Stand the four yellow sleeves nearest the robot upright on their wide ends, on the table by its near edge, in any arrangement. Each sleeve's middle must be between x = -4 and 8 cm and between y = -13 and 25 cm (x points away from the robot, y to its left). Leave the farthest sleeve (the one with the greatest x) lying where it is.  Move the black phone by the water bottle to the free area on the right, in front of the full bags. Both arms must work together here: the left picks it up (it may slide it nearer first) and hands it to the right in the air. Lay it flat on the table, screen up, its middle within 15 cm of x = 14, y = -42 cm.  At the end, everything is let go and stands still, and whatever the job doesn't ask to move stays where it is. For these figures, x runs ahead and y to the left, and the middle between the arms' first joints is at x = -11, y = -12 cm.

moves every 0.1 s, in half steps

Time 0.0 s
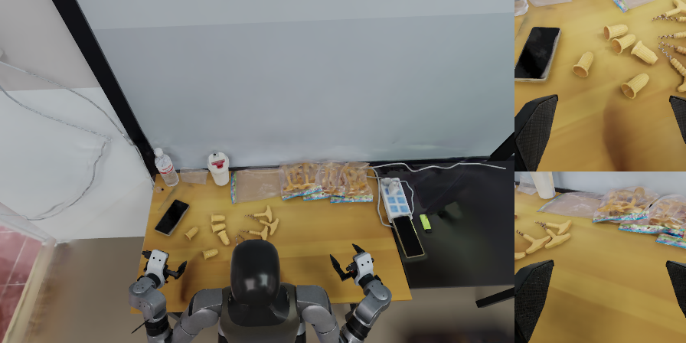C555 R563742338459527587591503542083e553747269 L425743334528558577594502465082e429741270

L502508508496504502500
L505516518490508501500
L505522524488512503500
L505524524486512503500
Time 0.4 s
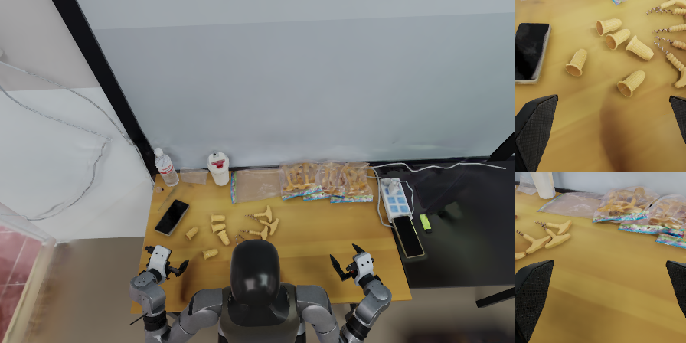C555 R563742338459527587591503542083e553747269 L426746337532561572592500460082e427740271

L503524522486510505500e477474513
L497516516492506506500e482478505
L507516516492510502500
L509516521490510501500
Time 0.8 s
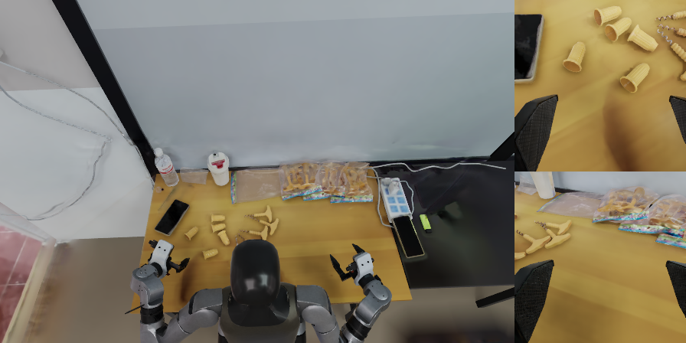C555 R563742338459527587591503542083e553747269 L426750341533568565589499455082e423736274

L509520523486512505500
L509522523486512505500
L507520518488510505500
L509520519488512507500
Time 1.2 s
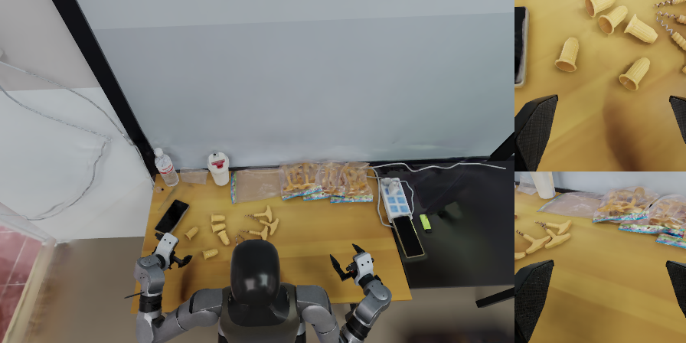C555 R563742338459527587591503542083e553747269 L428753344536574557586498449082e420733279

L509522521487512509500
L509522523485512509500
L509524521485512509500
L505516514490508507500
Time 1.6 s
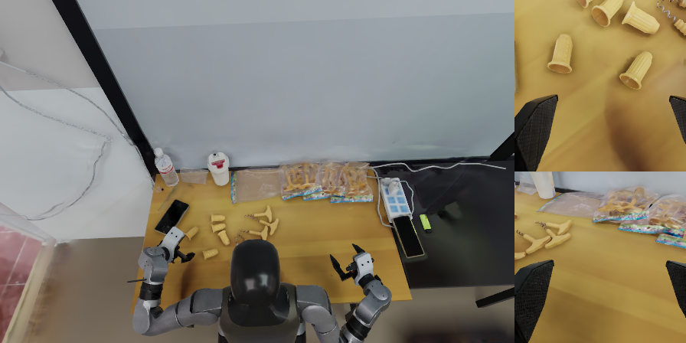C555 R563742338459527587591503542083e553747269 L430757348536581547582498443082e418730285

L509518513489508509500
L511518515487510511500
L515520517485514513500
L513522511485512511500
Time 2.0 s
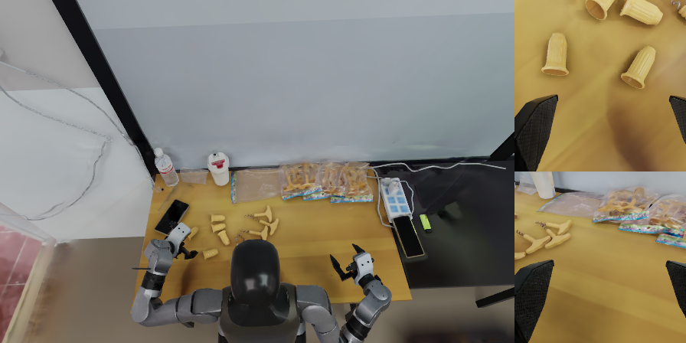C555 R563742338459527587591503542083e553747269 L432761351533586538578499437082e417727292

L514524509485512511495
L516524509483514515495
L517524511481516517500
L510518503485510511500
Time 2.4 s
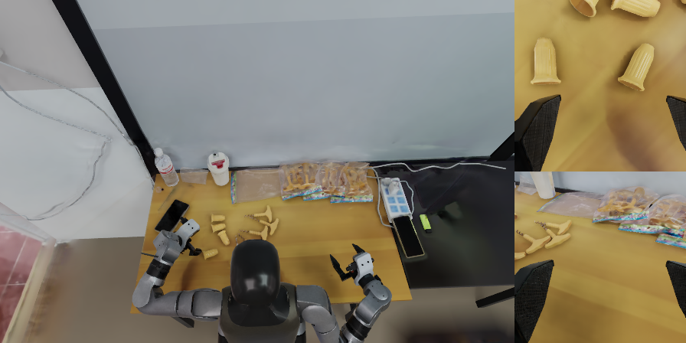C555 R563742338459527587591503542083e553747269 L436764353529592527571498430078e417724299

L506522498485510513491
L508520502485514519491
L507516510487516521495
L504522504483516525491
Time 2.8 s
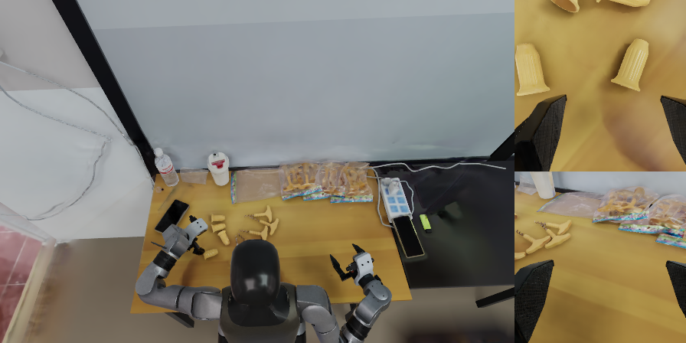C555 R563742338459527587591503542083e553747269 L439768354523596515564497424067e418723306

L506522502481518525491
L504518502485516521500
L502518500485514521491
L504512502487516521492
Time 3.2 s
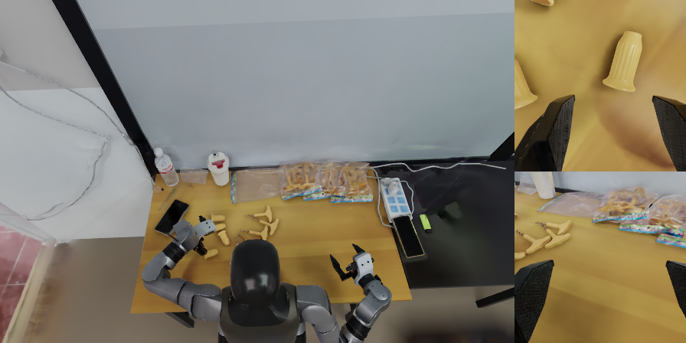C555 R563742338459527587591503542083e553747269 L442771353514599502556493417055e421722314

L504508508489516523500
L502508504489514523493
L504506506491514521493
L502502506493512522500
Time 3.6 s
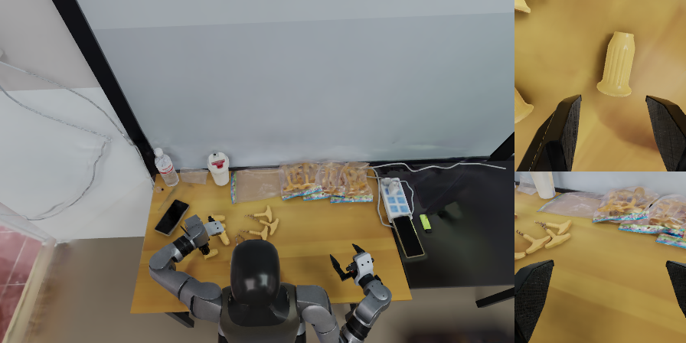C555 R563742338459527587591503542083e553747269 L444773352502600491548491413047e425721321

L502500508495512518500e520478531
L502498508497510518500e520476529
L508500502493508514500
L510502497491506512500
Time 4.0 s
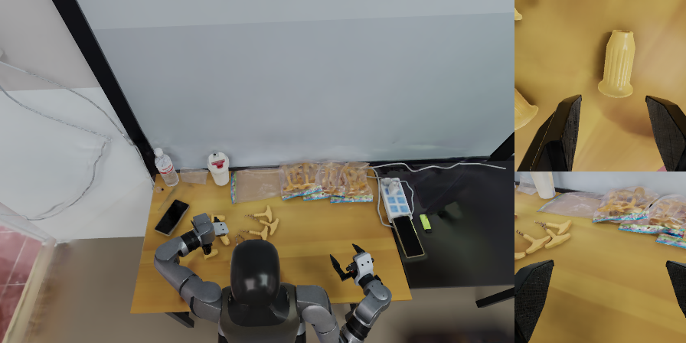C555 R563742338459527587591503542083e553747269 L445774353492599488543492410046e428718325

L508498502495506510500
L506494504497506510500
L506494508497506510500
L505492510499506512500e523478521
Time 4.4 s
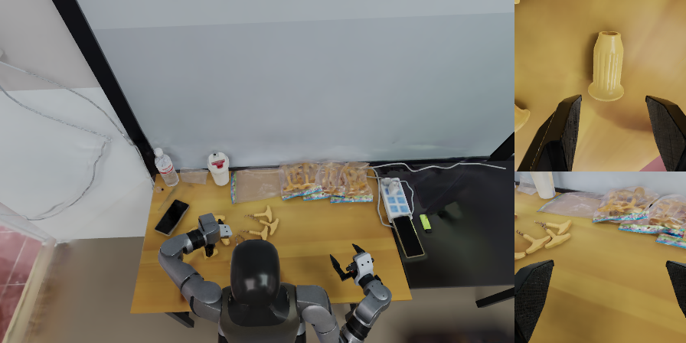C555 R563742338459527587591503542083e553747269 L446775352485597482539490409046e431717328

L505492512501506514500e525478523
L510494503497504512500
L508498498495504512500
L508494502497504510500
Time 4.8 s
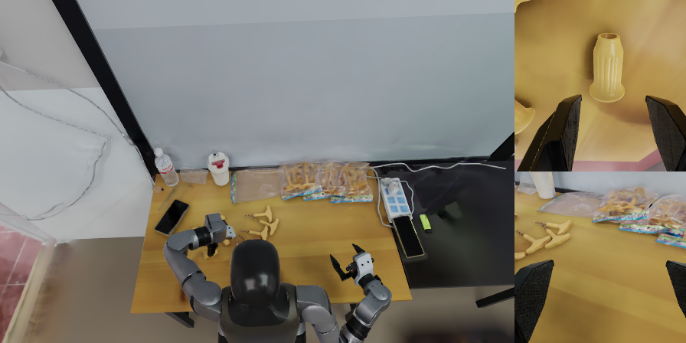C555 R563742338459527587591503542083e553747269 L448775351476595480536490407046e435716332

L508492504499504510500
L508490506499504510500
L506490508502502506500
L503490512
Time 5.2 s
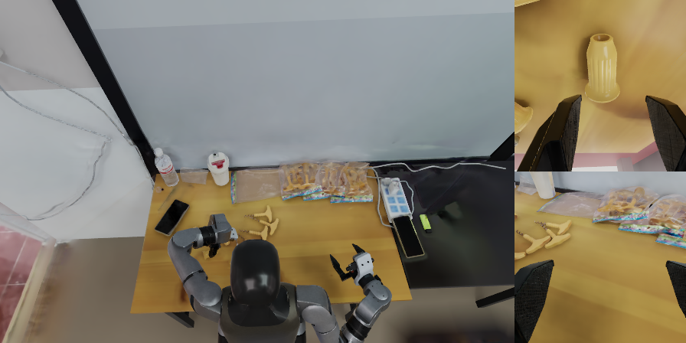C555 R563742338459527587591503542083e553747269 L448775350471593478535489407046e438715334

L503490512
L503490512
L503490512
L503494510
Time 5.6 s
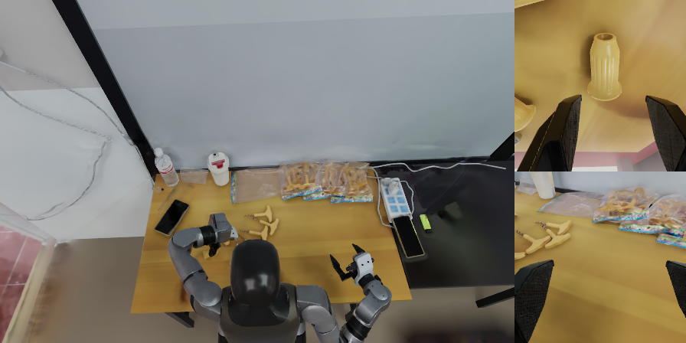C555 R563742338459527587591503542083e553747269 L448775351471593479535490407046e438715334

L502496506
L502498504
L502498502
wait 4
L500512502
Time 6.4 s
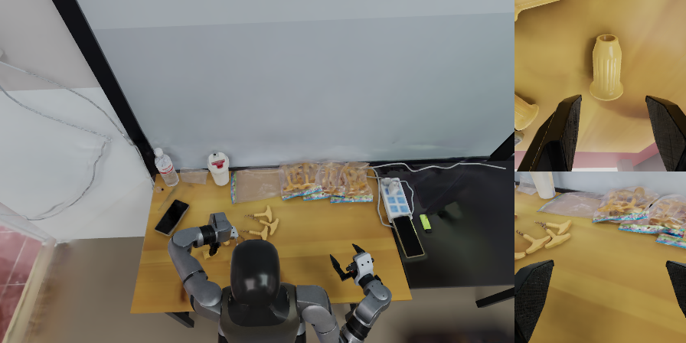C555 R563742338459527587591503542083e553747269 L449774352472594480535490407046e438715334

L500524504
L500532504
L498534506502498500500
L498534506
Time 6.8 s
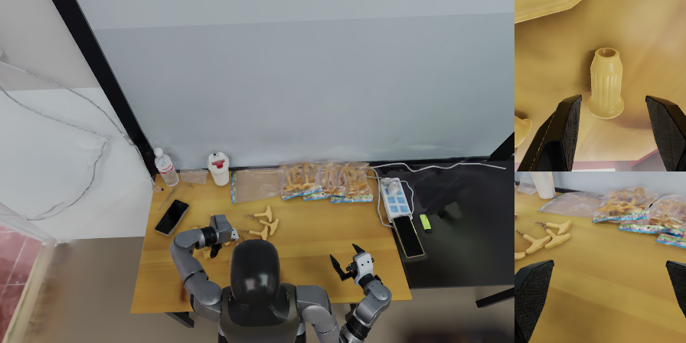C555 R563742338459527587591503542083e553747269 L449780351473594478536489408046e439719334

L498532506
L498524508
L498520508
L498520508
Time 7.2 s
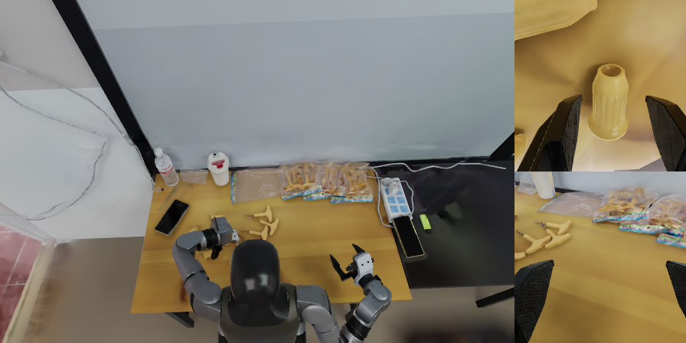C555 R563742338459527587591503542083e553747269 L449784351473594478537489408046e440722334

L498516506502502502490
L496508506502502502490
L496504504502502502472
L496504504502502502476
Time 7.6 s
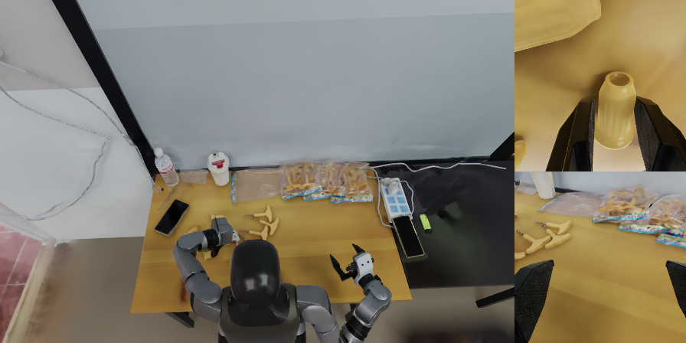C555 R563742338459527587591503542083e553747269 L449785351473594478537489408025e440723334

L496502504502502502488
L496502504502502502490
L496502502502502502490
L498502500502502502490
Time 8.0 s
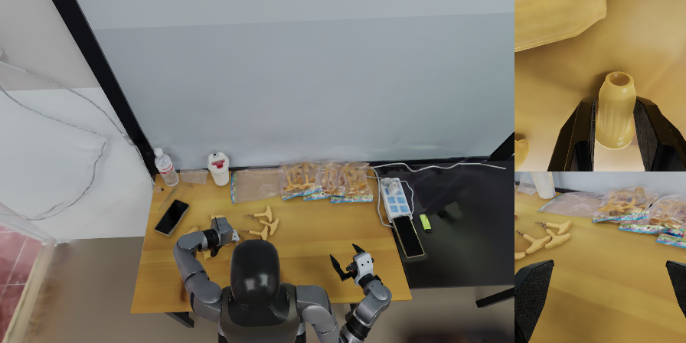C555 R563742338459527587591503542083e553747269 L449785352473594479537490407024e440723334

L498486500
L498470500
L500444498
L502428496
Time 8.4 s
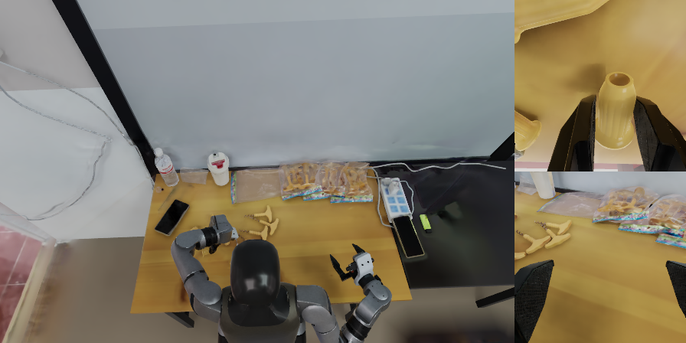C555 R563742338459527587591503542083e553747269 L448779354471594483536494407024e439719334

L503450490e496450504
L505480484492498498490e500474502
L505500480490496495490
L505500488494498498490
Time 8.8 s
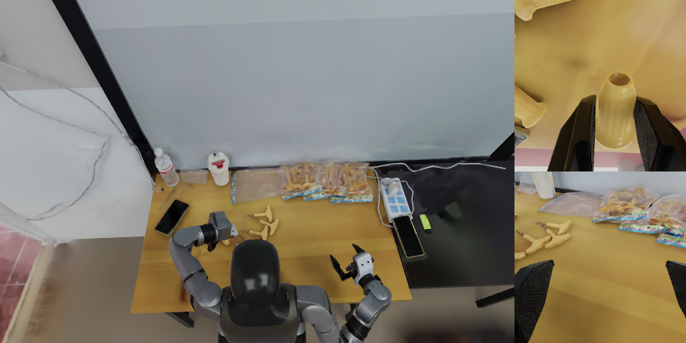C555 R563742338459527587591503542083e553747269 L448774354470594482535493407024e439714334

L505500490496498498490
L507500490494498498490
L504498494
L502498496
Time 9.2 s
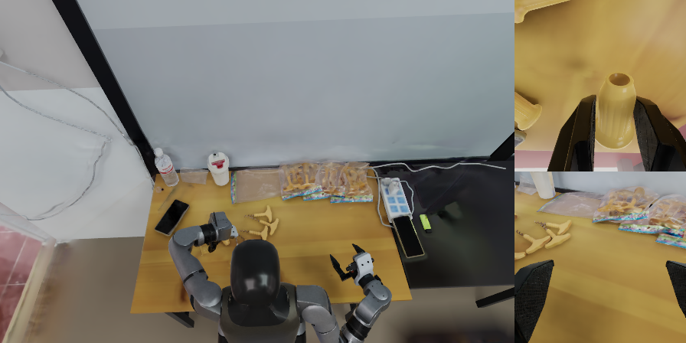C555 R563742338459527587591503542083e553747269 L449774352471594480535491407024e439714334

hold
hold
hold
L499500510511496487490
L501500518523494475490
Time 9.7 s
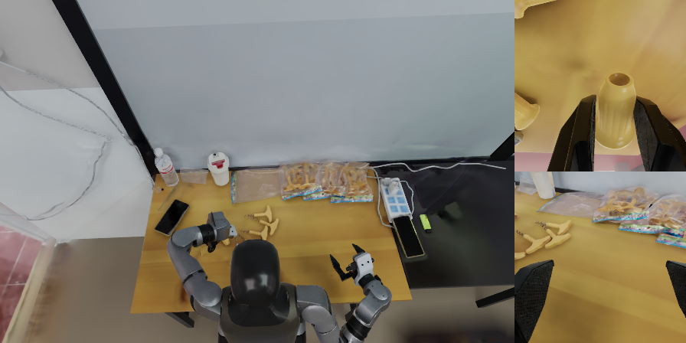C555 R563742338459527587591503542083e553747269 L448775353475595482538492408024e437714333

L507502524532492466490
L518500527534494464490
L518496531534494464490
L518492533536492464490
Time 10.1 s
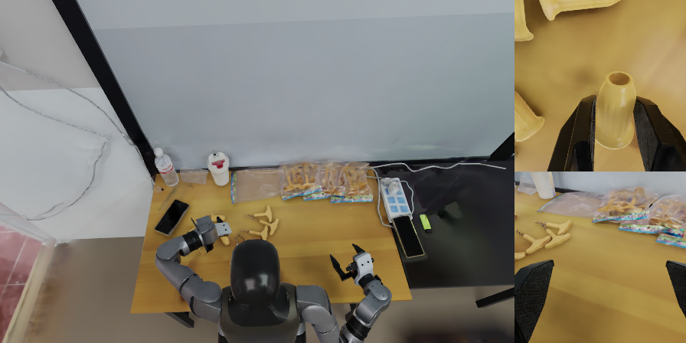C555 R563742338459527587591503542083e553747269 L447776355495600498544500410024e428719325

L518488531538492466490
L518484529540490466490
L518480529540490466490
L516478529540488466490
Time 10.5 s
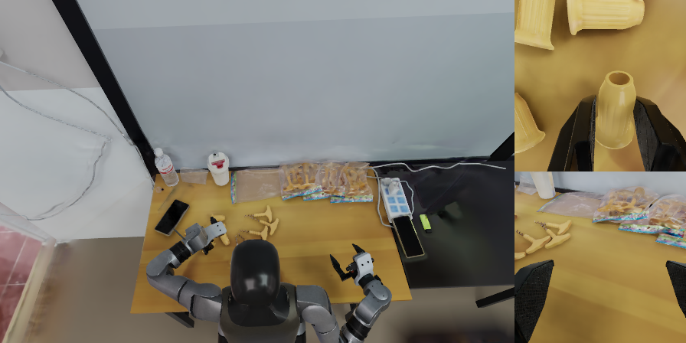C555 R563742338459527587591503542083e553747269 L449777357513598517552508415024e422724315

L514474527542486468490
L513474523542486468490
L511472521542484470490
L511470519544484470490
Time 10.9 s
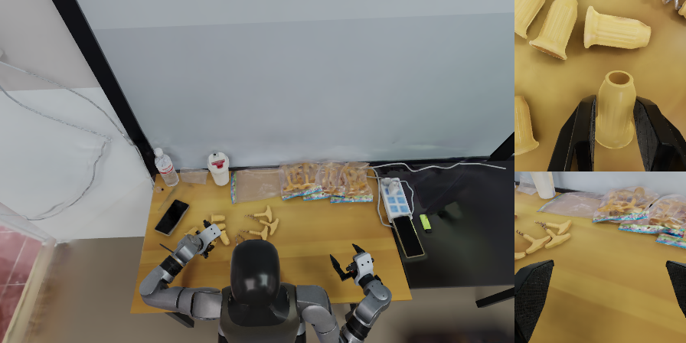C555 R563742338459527587591503542083e553747269 L449776358525590535561514422024e419728304

L509468515544482470490
L510468509542482470490e494510428
L508470504542480472490e500510426
L506472496542478472490
